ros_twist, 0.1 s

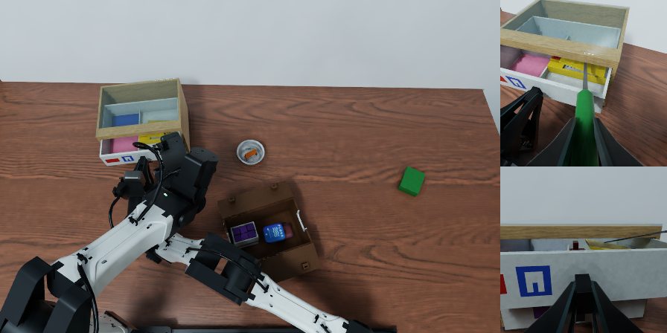R 418 258 108, 99 3 17, 3 -100 2, 14. L 397 159 175, 78 37 -50, 43 -90 -1, 16. Camera 18 -35 879, 46 1 -89, 2 -100 -1

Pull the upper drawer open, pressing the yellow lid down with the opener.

right_twist: {linear: {x: 0.000, y: 0.000, z: 0.000}, angular: {x: 0.00, y: 0.00, z: 0.00}}
right_gripper: {position: 0.008}
left_twist: {linear: {x: 0.000, y: 0.000, z: 0.000}, angular: {x: 0.00, y: 0.00, z: 0.00}}
left_gripper: {position: 0.000}
